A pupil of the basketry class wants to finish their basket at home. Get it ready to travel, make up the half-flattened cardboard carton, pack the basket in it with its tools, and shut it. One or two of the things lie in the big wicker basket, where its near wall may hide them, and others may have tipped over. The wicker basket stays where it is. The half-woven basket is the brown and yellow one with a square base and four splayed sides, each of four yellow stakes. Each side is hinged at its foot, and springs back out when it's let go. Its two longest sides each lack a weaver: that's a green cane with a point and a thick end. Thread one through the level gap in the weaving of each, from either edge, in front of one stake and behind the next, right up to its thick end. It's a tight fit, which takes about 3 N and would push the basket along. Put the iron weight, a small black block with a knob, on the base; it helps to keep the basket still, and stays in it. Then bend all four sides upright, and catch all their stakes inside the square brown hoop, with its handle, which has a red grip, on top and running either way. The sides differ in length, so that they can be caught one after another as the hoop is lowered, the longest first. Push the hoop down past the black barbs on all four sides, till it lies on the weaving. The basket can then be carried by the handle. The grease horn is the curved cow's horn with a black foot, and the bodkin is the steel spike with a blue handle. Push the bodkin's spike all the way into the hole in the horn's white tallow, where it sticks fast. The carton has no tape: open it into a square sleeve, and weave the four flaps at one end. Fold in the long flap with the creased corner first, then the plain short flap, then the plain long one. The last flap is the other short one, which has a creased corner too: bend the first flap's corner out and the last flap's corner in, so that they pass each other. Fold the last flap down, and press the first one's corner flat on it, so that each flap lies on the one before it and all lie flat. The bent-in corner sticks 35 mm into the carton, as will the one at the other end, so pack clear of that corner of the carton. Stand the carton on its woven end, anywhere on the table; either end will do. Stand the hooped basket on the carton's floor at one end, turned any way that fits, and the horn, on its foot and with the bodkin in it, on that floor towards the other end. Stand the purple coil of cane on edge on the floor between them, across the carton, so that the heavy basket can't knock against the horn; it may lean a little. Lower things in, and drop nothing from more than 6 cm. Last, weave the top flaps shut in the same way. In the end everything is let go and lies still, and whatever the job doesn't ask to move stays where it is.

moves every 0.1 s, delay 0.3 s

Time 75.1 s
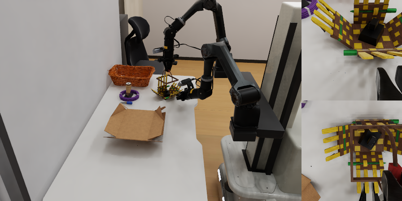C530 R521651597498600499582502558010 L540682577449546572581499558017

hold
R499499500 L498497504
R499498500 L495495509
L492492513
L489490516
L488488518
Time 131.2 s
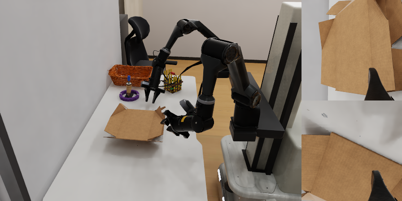C530 R494681555476578442592537511034 L512659465448551569564576491035

R505504495
R505503495
R503502497
R502501498
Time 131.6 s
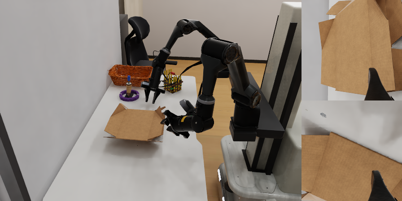C530 R494682555477578442593536511034 L512659465448551569564576491035

hold
hold
hold
hold
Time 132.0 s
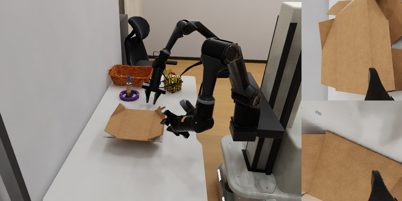C530 R495682554478578441593535511034 L512659465448551569564576491035

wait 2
R500506497500500500466 L500500500500500500508
R500512495500500500466 L500500500500500500508
R499519492500499500482 L497504504500500500505
R498522490 L494509508
R497518489 L489518516499499500500
R496512488 L484525520
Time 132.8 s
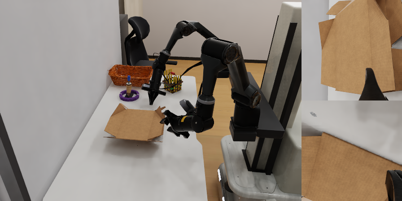C530 R495686552479578441594534510000 L513659466449551569564576491042

R495506489 L482524520
R494503490 L481521516497498500500
R494502495 L482516512497498501500
R495502500 L485514509
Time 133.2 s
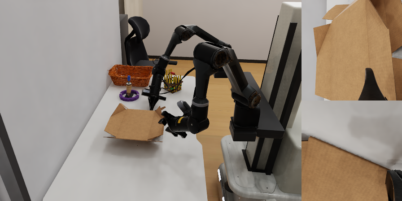C530 R496690547480577439593534512000 L510666474450551570565575492043

R496502503 L490510503
R496502504 L493506499
R496502504 L495503497
R496502504 L496502497
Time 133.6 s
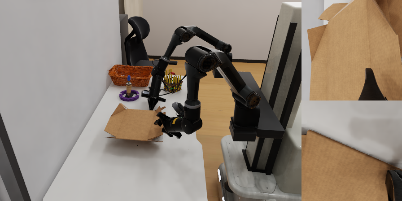C530 R495691545480577439593534511000 L506670478449552569565575491043

R497501503 L496502497
R498500502 L497502497
L497502497
L499502498
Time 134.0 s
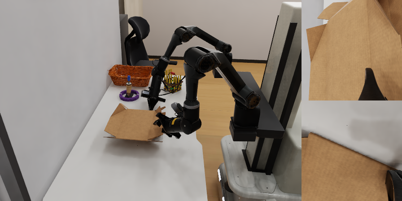C530 R494691546479577440593534511000 L506670478449552569565576491043

hold
hold
hold
hold
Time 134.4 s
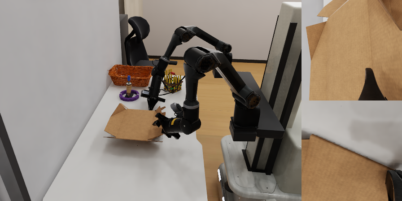C530 R494691546478578441593534511000 L505671478448552568565576491043

L498499500500501500460
L497498499500501500460
L496496500500500499472
L496495500501500499492
L497495501
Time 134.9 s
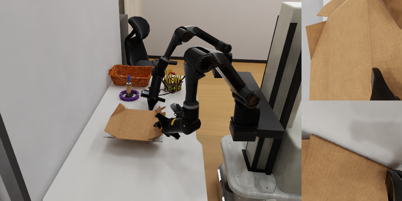C530 R494691546478578441593534511000 L504671477448553567564576490008

L496494501
L497494501
L498495501
L498495501
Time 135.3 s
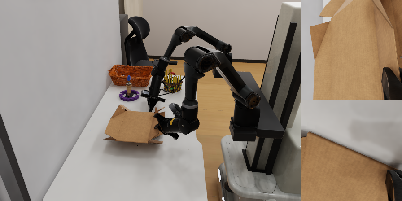C530 R494691546478578441593534511000 L503670477448553567565575491003

L499495501
L499493505
L500491509
L502486514
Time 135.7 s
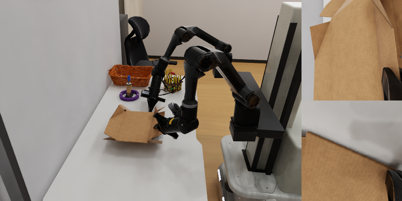C530 R494691546478578441593534511000 L503670477449553567566575491003

L503482519
L504480522
L505479525503500500497
R502500498 L506480527504501500497
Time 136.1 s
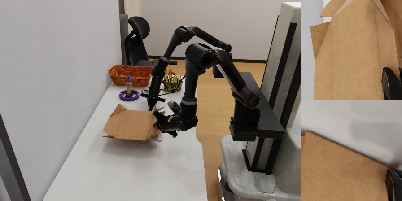C530 R494691546478578441593534511000 L502668479449555566564576488003

R503501497 L506481529505501499497
R504501496 L507484530504501499497
R504502496 L508486531504501498497
R505502495 L509489531503501498497
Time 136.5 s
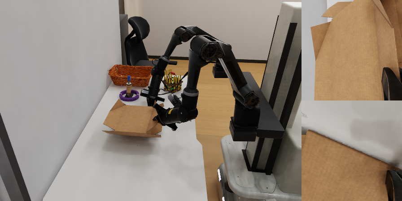C530 R493691547477578441593535510000 L502662485448554566563576488003

R506503495 L509492531502501498497
R506503494 L510495529
R506503494 L510497527
R507503494 L510500524
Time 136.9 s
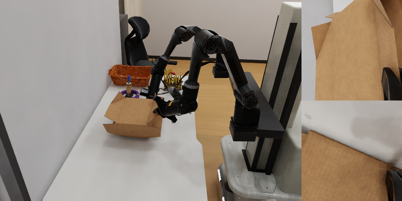C530 R492690548476578442593535509000 L502657493447552567563577490003

R507503494 L510502522
R507503494 L510503519
R507503494 L510504517
R506502494 L509505511
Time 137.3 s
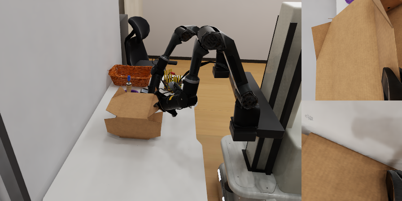C530 R492690548476578442593536509000 L503655501447551568563577491003

R505501495 L509506505
R503500496 L508506502
R501498498 L508506501
R500498500 L508506500499500497497
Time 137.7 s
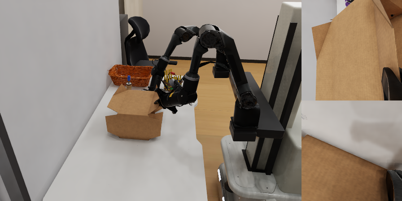C530 R494691547477578442593535511000 L504655505447551568562578490003

R499498501 L508507500499500497497
R499498501 L506505500
R498498501 L505505500
R498498501 L504505500
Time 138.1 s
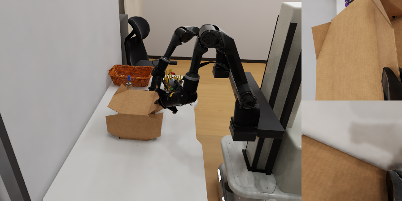C530 R494692546478578441593534511000 L504655505447551568563577491003

R498498502 L504505500
R498498502 L504504500
R498498502 L503504499
R498499502 L503504499
R498499502 L503503500
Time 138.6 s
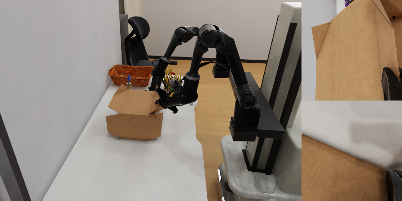C530 R494692546479578441593534511000 L505655506447551568563577491003

R498499502 L502503500
R498499502 L502502500
R498499502 L502502500
R498499501 L501502500
R498500501 L501502500
R498500501 L501502500
R498499501 L501502499
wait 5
R500494507
R501488513
R505480528503501500500
R507476544506501500500
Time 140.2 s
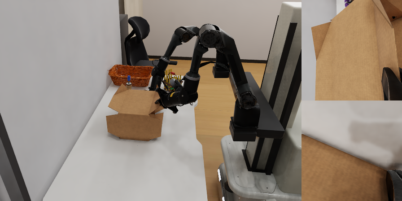C530 R494691546479578441593534511000 L505655506447551568563577491003

R512485563517502499500
R516495575526503498500
R513502584535504502500 L502500503500495499497
R508502589540505507500 L503499507500491499497
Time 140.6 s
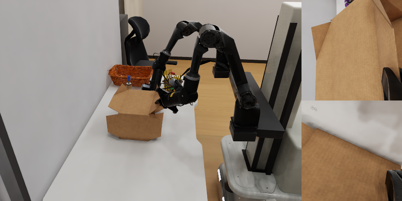C530 R496681556478580444593535513000 L505655506447551568563577491003

R493486583536504519500 L505499513500482499497
R480470574531502529500 L502498514500473500497
R476461550520499532500 L497497514500467500497
R480463525510497527500 L492496504500474501498
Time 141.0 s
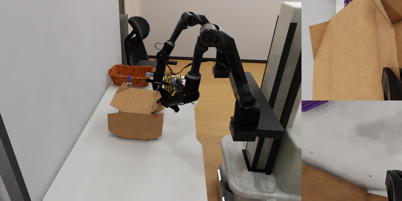C530 R501679581474594479592531525000 L508655510445551566564577493003

R480454506503492530500 L490495502501473501498
R491446482492484530500 L489495506501470501498
R501439464484477530500 L488495512501466501498
R514447453479476522500 L486496512501466501498
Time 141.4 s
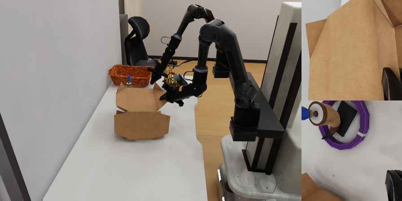C530 R495666592446584493577553535000 L511656517431552550564576508003

R523458451479476514500 L485495510501468500498
R526470459482481508500 L487495505501475500498
R527477466484484504500 L489494502501481500498
R518486478490489502500 L488494505501479501497
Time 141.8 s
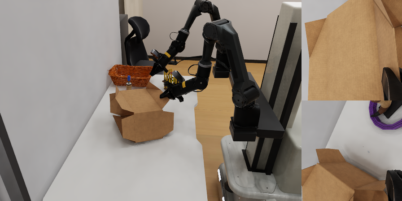C530 R498648580431563465551577538000 L510656524419552526558577527003

R509492489494495502500 L486494509501475501497
R503497496496498501500 L486493509501475501497
R502498498497499501500 L488492506502477501497
R501498498497499501500 L491492500502484501497
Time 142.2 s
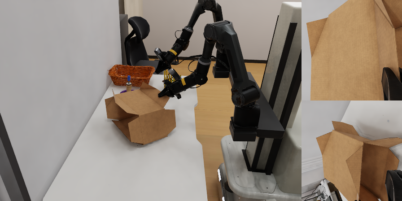C530 R504642572435557450544582536000 L507657527415552509552577537003

R501498498497499501500 L493492497502490501497
L494491496502493501497
L494491496502494501497
R501502500 L494491496502494501497
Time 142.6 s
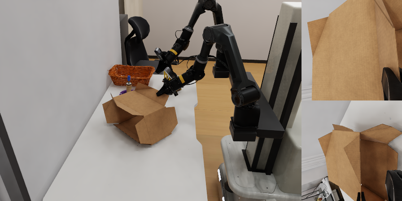C530 R504642572434555449543583534000 L506657530415553496546577544003

R500502500 L494491496501494501497
R500502500 L494492497501496501497
R500503500 L495493497501497502497
R500502500 L495493498
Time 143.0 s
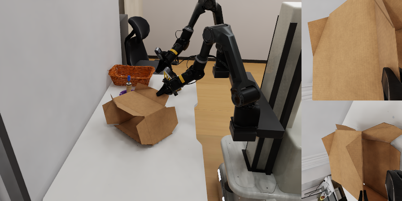C530 R504641572434554448542584533000 L506657530416554494545576546003

L496493499
L496493499
L497494500
L497494501
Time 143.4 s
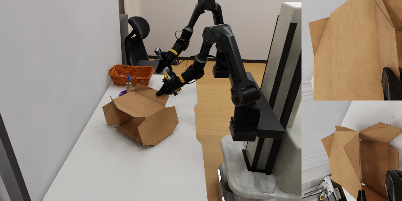C530 R505642572434554448543584533000 L506657529416554493545576547003

L497494501
L497495501
L498495501
L498495501
L498496501
L499497501
L499497501
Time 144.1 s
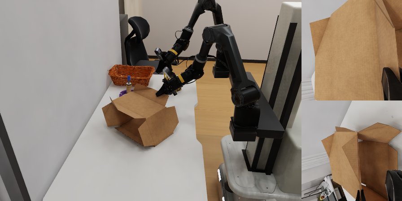C530 R505642572434554448543584533000 L505657529416554492544576548003

L499498501
L500498501
L500498501
hold
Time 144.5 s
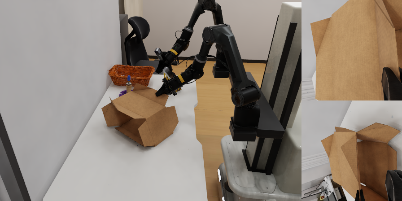C530 R505642572434554448543584533000 L505657529416553491543576548003

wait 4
L500505502
L500510504
L504510502
L508511499
L513507494
L516505490
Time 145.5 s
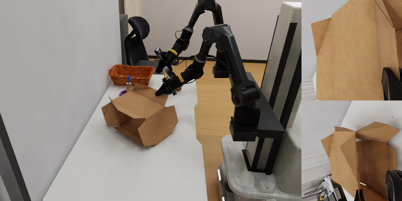C530 R505642572434554448543584533000 L505657529415552491542577548003

L519505487
L519504486
L518503486
L517502487
